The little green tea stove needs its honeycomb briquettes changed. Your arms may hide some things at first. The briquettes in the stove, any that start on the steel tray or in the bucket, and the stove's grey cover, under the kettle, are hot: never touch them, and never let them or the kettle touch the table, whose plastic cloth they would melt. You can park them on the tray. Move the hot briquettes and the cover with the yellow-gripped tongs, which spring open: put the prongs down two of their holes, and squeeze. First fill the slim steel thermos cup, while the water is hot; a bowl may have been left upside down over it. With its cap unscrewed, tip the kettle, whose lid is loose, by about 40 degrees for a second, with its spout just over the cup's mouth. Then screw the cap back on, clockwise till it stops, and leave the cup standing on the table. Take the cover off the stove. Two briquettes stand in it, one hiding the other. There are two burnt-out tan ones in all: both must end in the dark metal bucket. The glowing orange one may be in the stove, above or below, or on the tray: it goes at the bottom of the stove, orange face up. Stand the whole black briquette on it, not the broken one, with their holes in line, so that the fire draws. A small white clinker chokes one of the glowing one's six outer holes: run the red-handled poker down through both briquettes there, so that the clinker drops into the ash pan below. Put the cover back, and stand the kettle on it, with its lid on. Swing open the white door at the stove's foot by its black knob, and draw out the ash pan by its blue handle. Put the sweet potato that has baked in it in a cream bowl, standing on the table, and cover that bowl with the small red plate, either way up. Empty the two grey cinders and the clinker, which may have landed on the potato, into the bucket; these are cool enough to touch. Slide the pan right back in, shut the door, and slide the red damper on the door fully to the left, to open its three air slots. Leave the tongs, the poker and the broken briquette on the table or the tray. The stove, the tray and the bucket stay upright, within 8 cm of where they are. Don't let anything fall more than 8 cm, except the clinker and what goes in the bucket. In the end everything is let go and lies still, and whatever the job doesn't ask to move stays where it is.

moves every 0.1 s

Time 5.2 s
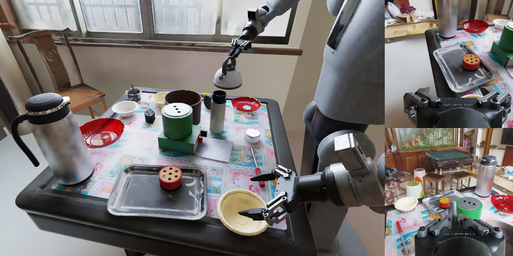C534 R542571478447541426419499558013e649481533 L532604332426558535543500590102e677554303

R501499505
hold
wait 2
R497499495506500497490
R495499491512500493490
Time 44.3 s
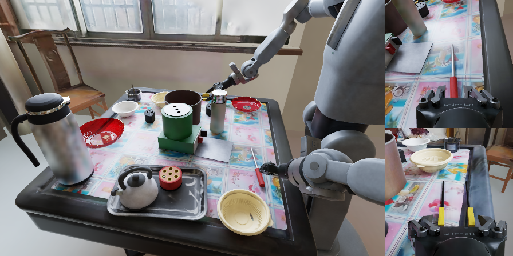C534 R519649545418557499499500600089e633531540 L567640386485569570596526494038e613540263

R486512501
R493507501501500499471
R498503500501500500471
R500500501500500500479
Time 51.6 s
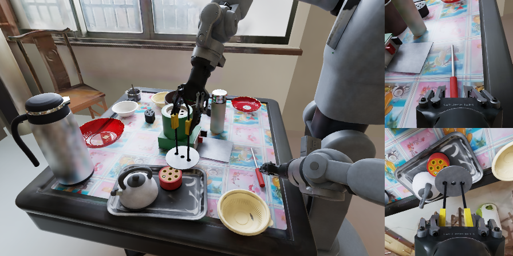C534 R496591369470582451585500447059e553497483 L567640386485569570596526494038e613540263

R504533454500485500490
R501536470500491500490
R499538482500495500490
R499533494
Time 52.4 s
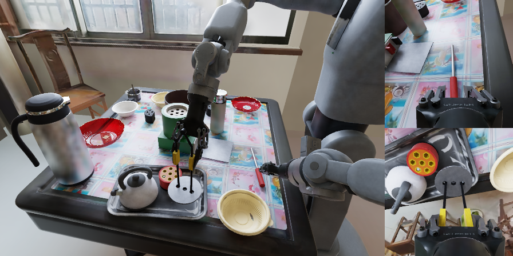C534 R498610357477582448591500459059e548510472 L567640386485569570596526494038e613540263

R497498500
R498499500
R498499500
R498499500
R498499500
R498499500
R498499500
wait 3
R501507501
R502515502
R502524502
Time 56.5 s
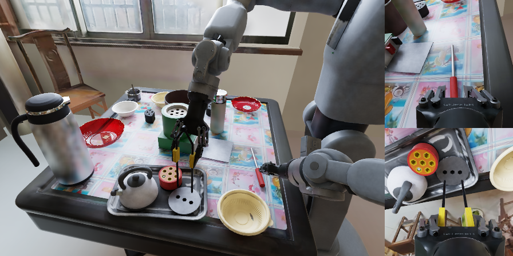C534 R498607358476582448591500459062e549512476 L567640386485569570596526494038e613540263

R496462525
R493463544
R492461554
R490462562500502501500
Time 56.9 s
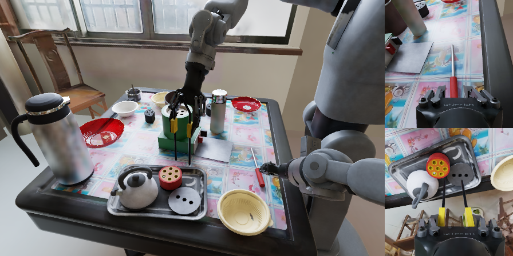C534 R496592375476582447591500459062e555501490 L567640386485569570596526494038e613540263

R491463563e529461540
R492469566e531461536
R489472569501502501500
R489480572501504500500
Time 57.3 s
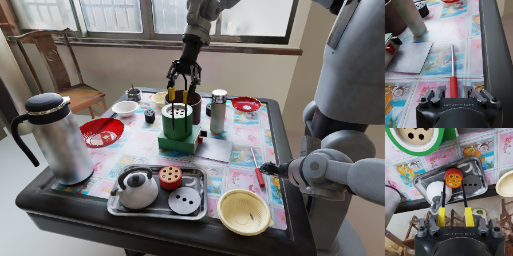C534 R492580401475582448590500457062e567489505 L567640386485569570596526494038e613540263

R490484571500504500500
R490490570500504500500e531486526
R490494569500505500500e529488522
R491499558501504500500
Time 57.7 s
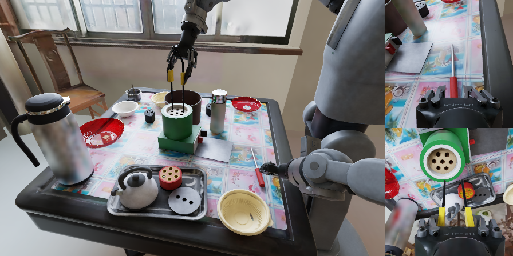C534 R489577427473582449588499453062e578485515 L567640386485569570596526494038e613540263

R493502546501504500500
R496508525
R497513512
R500511504
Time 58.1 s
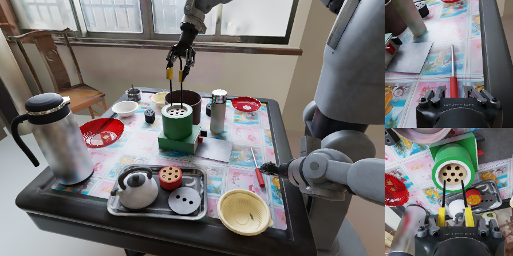C534 R487580436472582450587500451062e581486518 L567640386485569570596526494038e613540263

R501506503
hold
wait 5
R498505500500502499500
R497510499501503498500
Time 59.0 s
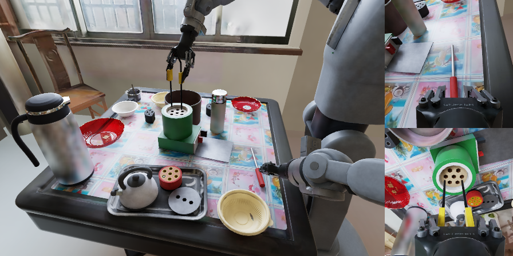C534 R487582437471582451586499449062e581486518 L567640386485569570596526494038e613540263

R499513498
R500512498
R501512499
R501514499e496500497
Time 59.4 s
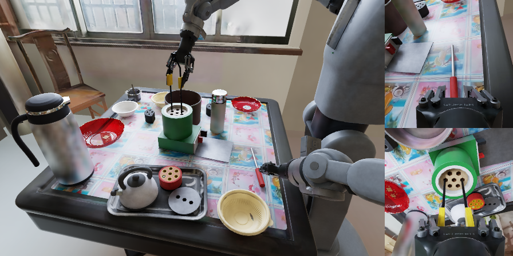C534 R487586436472583451585499448062e579488517 L567640386485569570596526494038e613540263

R501519499e494502496
R501523500
R501523500
R502522499
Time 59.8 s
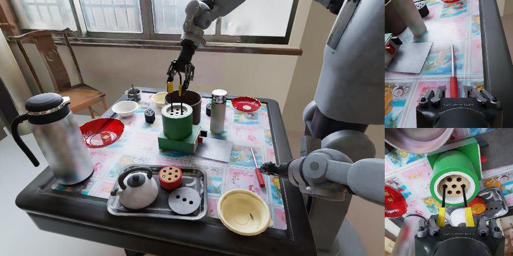C534 R487594436472583451586499448062e577490516 L567640386485569570596526494038e613540263

R501513499500500500483
R501505500500500500483
R500501499500500500486
R500501499500500500486
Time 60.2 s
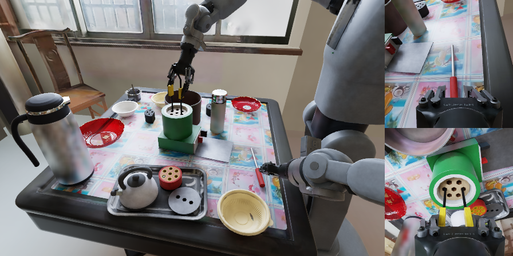C534 R487596436472583452585499448059e577491516 L567640386485569570596526494038e613540263

R500501499500500500486
R500488500
R500475500
R499458499
R498451499
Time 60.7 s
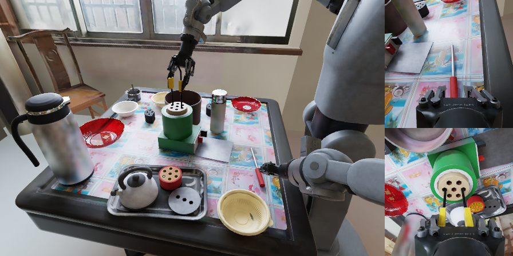C534 R487586437472583452585498448059e579487517 L567640386485569570596526494038e613540263

R498452501
R498457503
R498473514499501501490
R497486524499502501490
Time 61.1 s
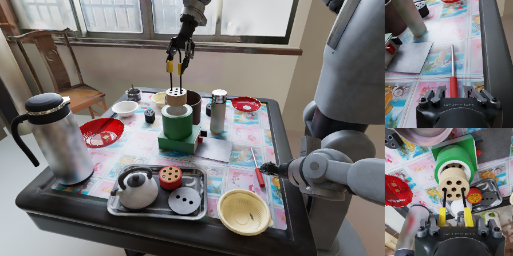C534 R487573440471583451585499448059e584481518 L567640386485569570596526494038e613540263

R496501546500504500490e516497510
R496508558500505500490e517501512
R495512568501506500490
R496512567500506500490
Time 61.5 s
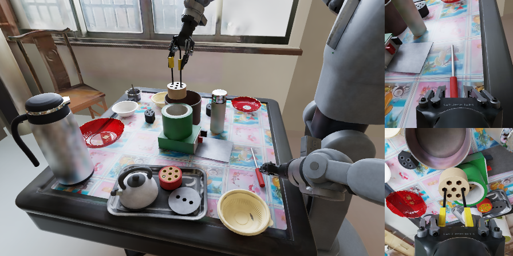C534 R486576463469583454582499443059e591483523 L567640386485569570596526494038e613540263

R495511561500507500490
R496513557500508500490
R498519541500506500490e508517511
R499526529499504500490e503519508
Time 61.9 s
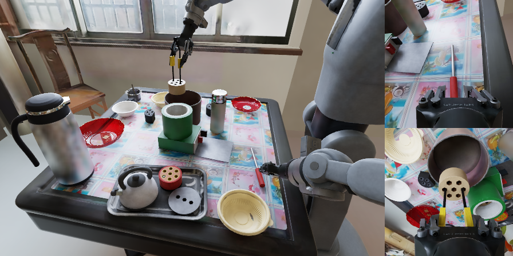C534 R484583482464583457577500436059e595487527 L567640386485569570596526494038e613540263

R500534512
R500538505
R501542501
R501542499
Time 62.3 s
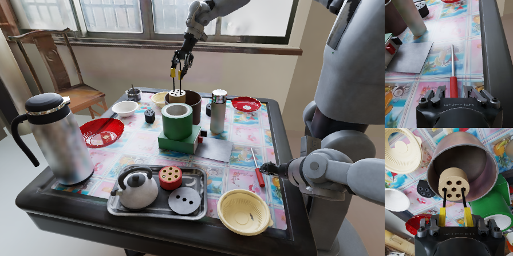C534 R484598485464582456576499435059e592495528 L567640386485569570596526494038e613540263

R501541499
R501541500
R501540500e491524499
R501540500e491525499
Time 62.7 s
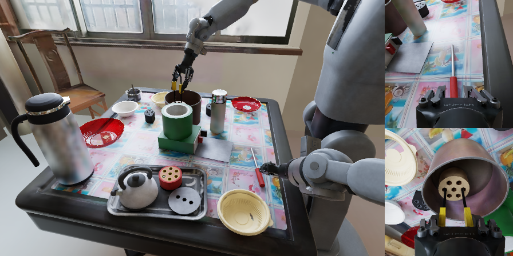C534 R484614485464583457576499435059e588502527 L567640386485569570596526494038e613540263

R500530498
R499521499
R498508499
R498502499
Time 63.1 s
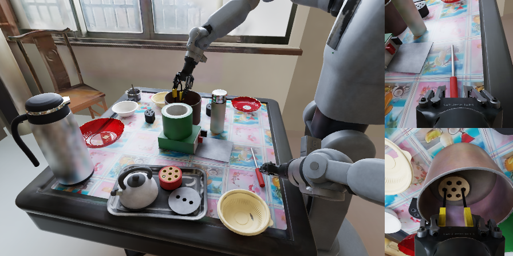C534 R484622485464583456576499435059e586507527 L567640386485569570596526494038e613540263

hold
hold
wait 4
R500499499500501500514
hold
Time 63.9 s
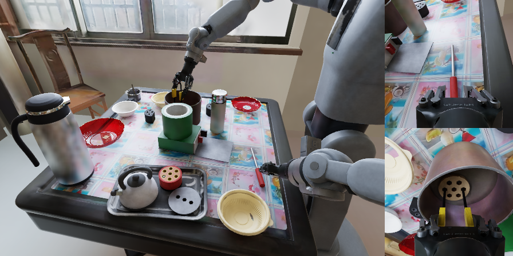C534 R484622484464582457576499435065e585507526 L567640386485569570596526494038e613540263

hold
R501500501500500499491
R501500502500500499489
R500500501500500500491
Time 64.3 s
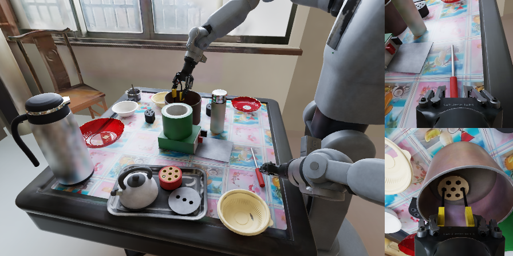C534 R484622484464583456576498435064e585507526 L567640386485569570596526494038e613540263

hold
hold
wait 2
R500487500
R500473500
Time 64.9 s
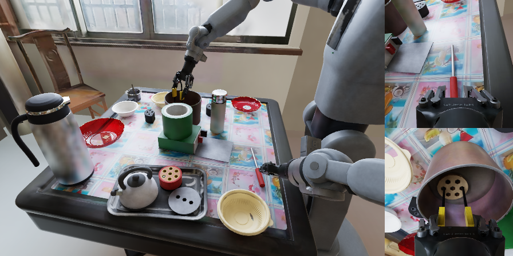C534 R484619484464583457576498435062e586505527 L567640386485569570596526494038e613540263

R499456501
R499449500
R498445500
R499444500
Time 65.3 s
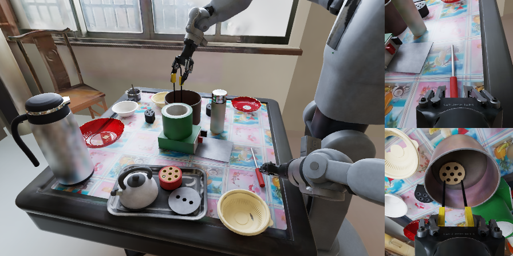C534 R484600484465583457576498435062e592497529 L567640386485569570596526494038e613540263

R499446499
R498449497e514487504
R499460484501501501500e510491502
R500469472500502501500
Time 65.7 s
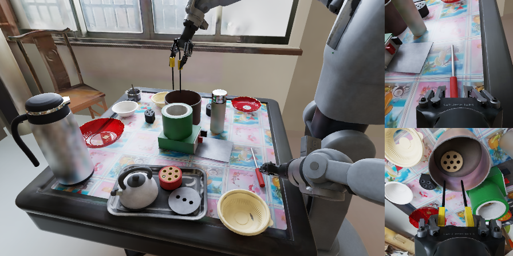C534 R484582481463583458574499433062e596491529 L567640386485569570596526494038e613540263

R504477452500502500500
R503480441500504500500
R505486430
R506491429500501500500
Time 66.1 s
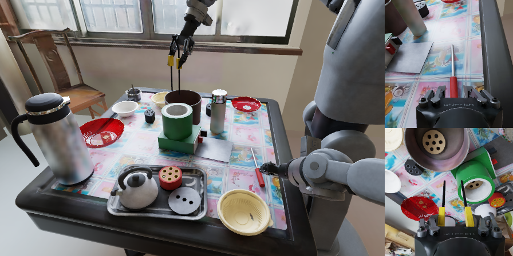C534 R484575459460583460570499429062e593488527 L567640386485569570596526494038e613540263

R506499435e477485481
R507505441e475483478
R505513461
R504519474
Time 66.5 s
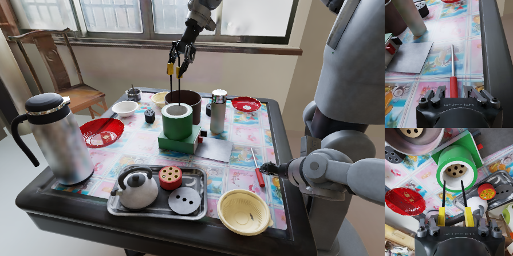C534 R486577439460583460570500429062e584484520 L567640386485569570596526494038e613540263

R503532487
R503541494e486506491
R503537500e488503492
R502527502
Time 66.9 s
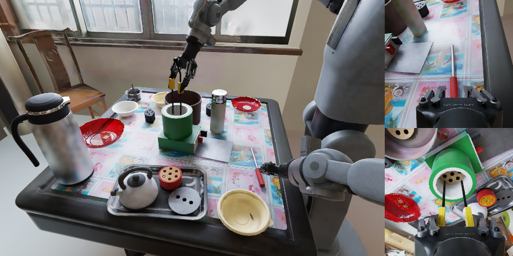C534 R486590436461583460571499429062e580487517 L567640386485569570596526494038e613540263

R500512501
R501505501
hold
hold
R500502501500494500500
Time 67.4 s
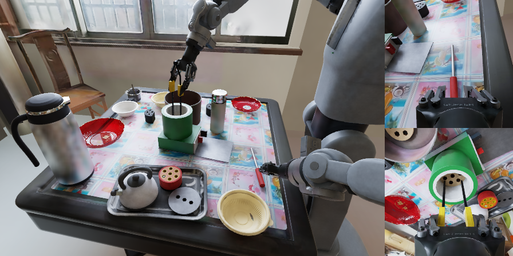C534 R487592436461583459572499430062e579488517 L567640386485569570596526494038e613540263

R500504501501487499500
R499505503501483499500
R499505503501481499500
R498505505501486499500
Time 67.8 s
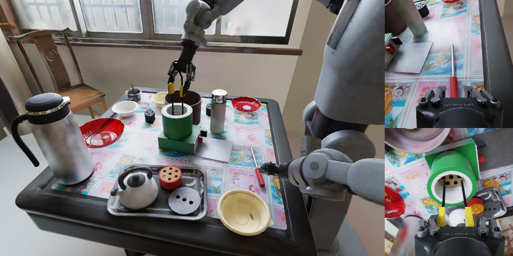C534 R488593436474583452587499450062e576487514 L567640386485569570596526494038e613540263

R497504504501491500500
R498507502500496500500
R500511501
R501514501
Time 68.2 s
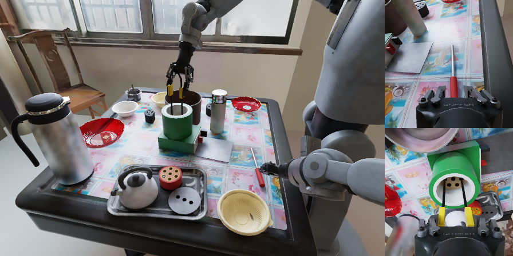C534 R487596436476583450589499455062e574489513 L567640386485569570596526494038e613540263

R501514501
R500519501
R500523501
R501524501
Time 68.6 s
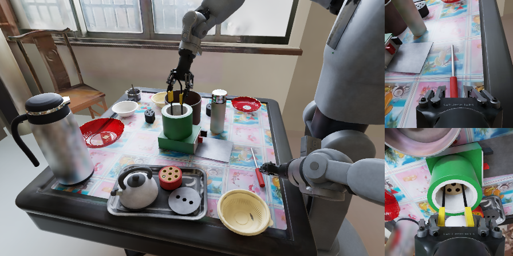C534 R487603436476583450589499455062e572492512 L567640386485569570596526494038e613540263

R501522501
R501513501501500500483
R501506501501500500483
R500501500500500500486
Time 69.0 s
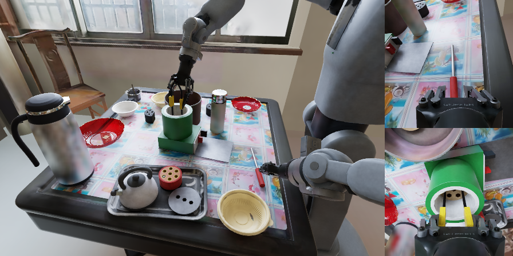C534 R487607436476584451589499455059e571494512 L567640386485569570596526494038e613540263

R500501500500500500486
R500501500500500500486
R500487500
R500473500
R498456500
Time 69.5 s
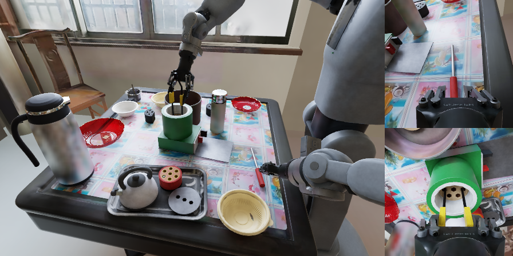C534 R488601436477584451589498455059e573491513 L567640386485569570596526494038e613540263

R498449499e515482507
R498446499e515482507
R498446499
R498450502
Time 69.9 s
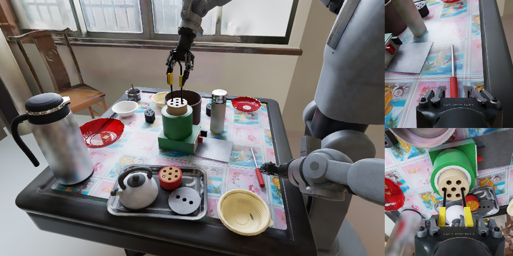C534 R488581437477584451589498455059e579483515 L567640386485569570596526494038e613540263

R497454505
R497470520500502501490
R495482534500504501490
R495496555500506500490
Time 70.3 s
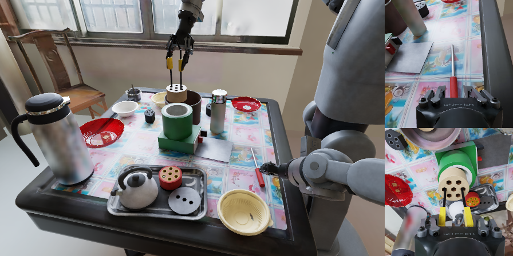C534 R487571446475584451588499453059e585479518 L567640386485569570596526494038e613540263

R494501566500508500490
R493510572500511500490
R494516570500512500490
R497523561500511500490
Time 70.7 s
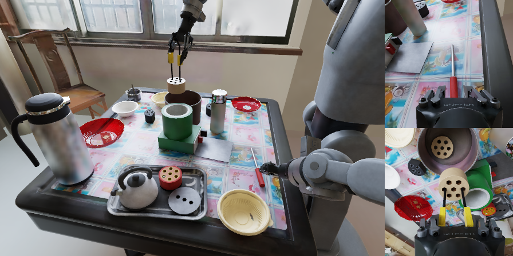C534 R484576472468584455581499441059e592483524 L567640386485569570596526494038e613540263

R498526552500510500490
R499533533500507500490
R499538519500504500490
R501543506
